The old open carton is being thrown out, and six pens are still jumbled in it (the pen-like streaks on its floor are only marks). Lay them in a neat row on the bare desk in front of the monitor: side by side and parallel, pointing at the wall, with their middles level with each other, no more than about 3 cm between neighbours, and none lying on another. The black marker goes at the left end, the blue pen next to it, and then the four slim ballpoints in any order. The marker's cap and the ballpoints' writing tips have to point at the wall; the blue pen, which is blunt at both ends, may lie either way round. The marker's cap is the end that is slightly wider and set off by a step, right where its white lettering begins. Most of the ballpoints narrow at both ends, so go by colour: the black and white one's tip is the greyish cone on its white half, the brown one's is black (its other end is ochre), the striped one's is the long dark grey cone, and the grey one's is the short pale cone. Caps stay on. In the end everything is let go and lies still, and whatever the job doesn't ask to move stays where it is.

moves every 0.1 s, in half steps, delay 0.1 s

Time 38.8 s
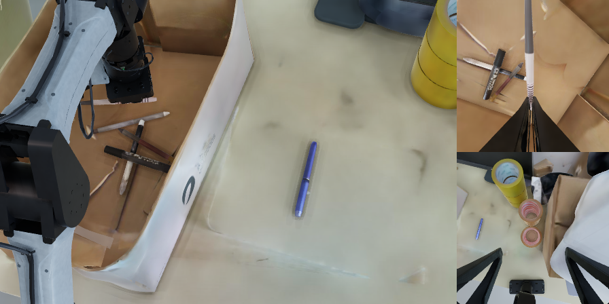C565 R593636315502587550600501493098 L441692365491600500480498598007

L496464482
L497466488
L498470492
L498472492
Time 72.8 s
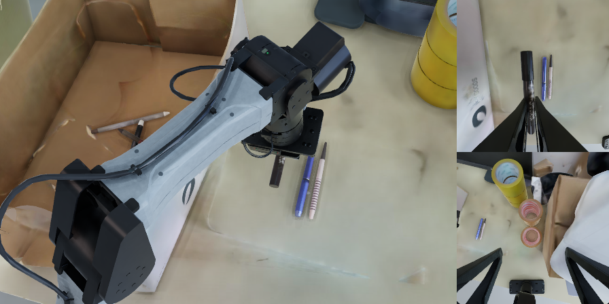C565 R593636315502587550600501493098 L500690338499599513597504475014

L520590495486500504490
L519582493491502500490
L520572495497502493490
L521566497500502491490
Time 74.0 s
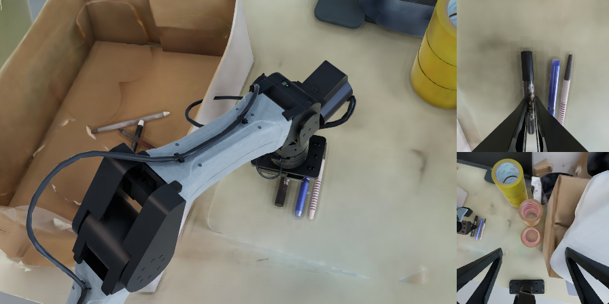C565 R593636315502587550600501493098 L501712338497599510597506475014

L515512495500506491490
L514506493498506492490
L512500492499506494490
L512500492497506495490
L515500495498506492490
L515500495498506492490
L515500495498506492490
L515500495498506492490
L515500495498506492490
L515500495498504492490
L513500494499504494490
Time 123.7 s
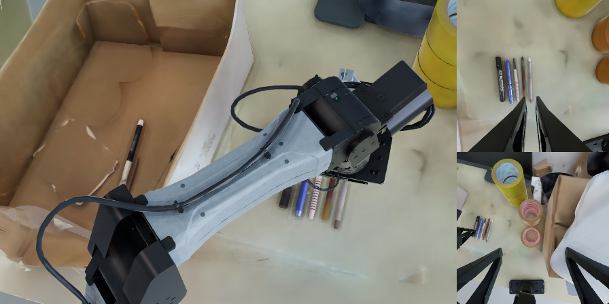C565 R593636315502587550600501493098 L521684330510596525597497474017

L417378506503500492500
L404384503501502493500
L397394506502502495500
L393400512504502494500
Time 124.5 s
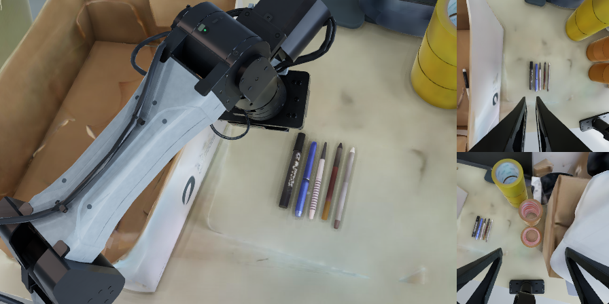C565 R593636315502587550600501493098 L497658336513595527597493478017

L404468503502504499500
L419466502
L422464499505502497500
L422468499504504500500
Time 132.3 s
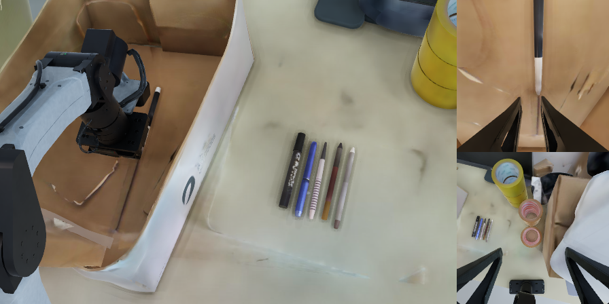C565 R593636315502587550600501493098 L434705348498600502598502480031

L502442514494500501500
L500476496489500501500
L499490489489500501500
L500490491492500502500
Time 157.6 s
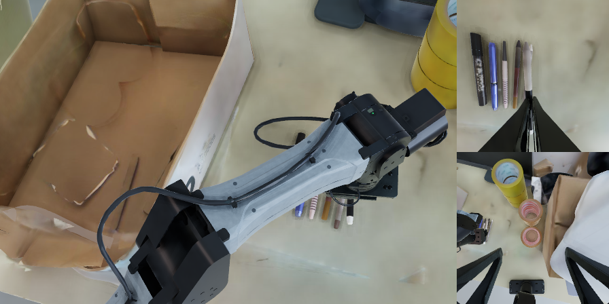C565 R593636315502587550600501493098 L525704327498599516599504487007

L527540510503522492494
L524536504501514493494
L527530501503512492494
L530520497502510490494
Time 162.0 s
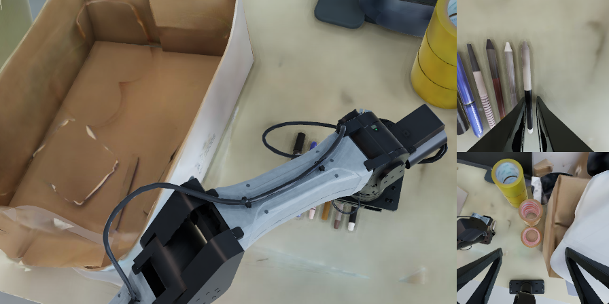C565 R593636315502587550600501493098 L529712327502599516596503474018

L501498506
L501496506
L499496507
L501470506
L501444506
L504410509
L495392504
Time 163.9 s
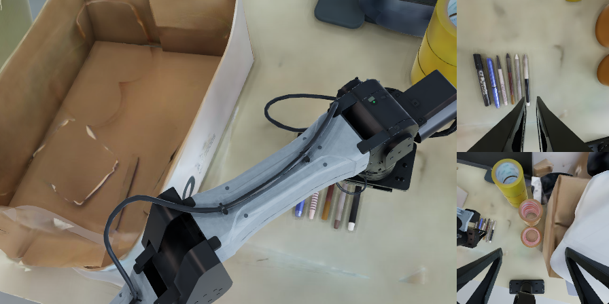C565 R593636315502587550600501493098 L530693327507598519596499473018

L499446507508498489500
L497446508508498489500
L499446507509498491500
L498446505509498491500
L498446505508498489500
L500500500500500500500
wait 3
L501494502504500498500
L501486502507498492500
L501484502509498491500
L501472502510498489500
L512444507512498483500
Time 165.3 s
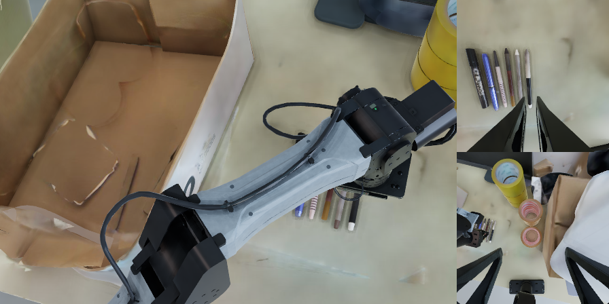C565 R593636315502587550600501493098 L529698326504599517596501473018

L514434507514498482500
L511440506511498486500
L506446504510498489500
L504450503508498489500
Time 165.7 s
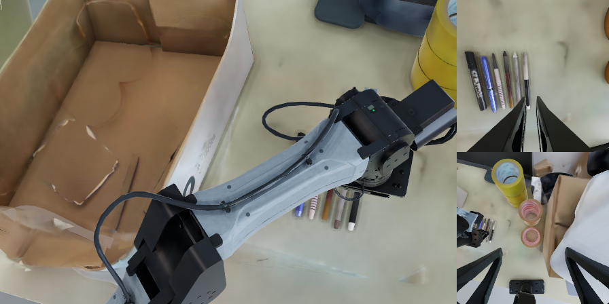C565 R593636315502587550600501493098 L530697327507598518596499473018

L504450503508498489500
L504450503508498489500
L504450503508498489500
L504450503508498489500
L504454503507498492500
L501464502506498493500
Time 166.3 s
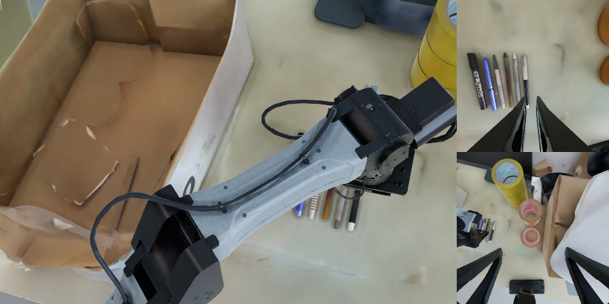C565 R593636315502587550600501493098 L531695327509598520596497473018

L500470500505498496500
L500470500505498496500
L501470502505498496500
L501470502505498496500
L501470502505498496500
L501470502506498495500
L500470500505498496500
L501470502505498496500
L499470503505498496500
L499470503505498496500
L499470503506498495500
L499470503505498496500
L499470503505498496500
L499472503505498496500
L499472503505498496500
L499472503505498496500
L499472503505498496500
L499472503505498496500
L499474503505498496500
L499480503
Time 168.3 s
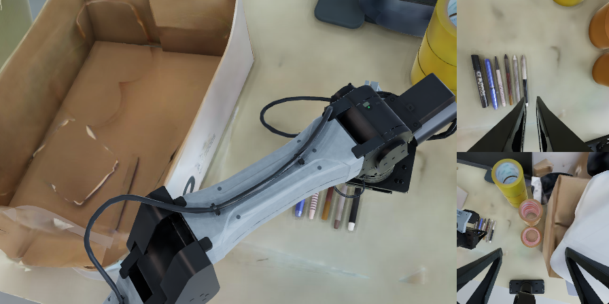C565 R593636315502587550600501493098 L531692327510597521596495473018

done
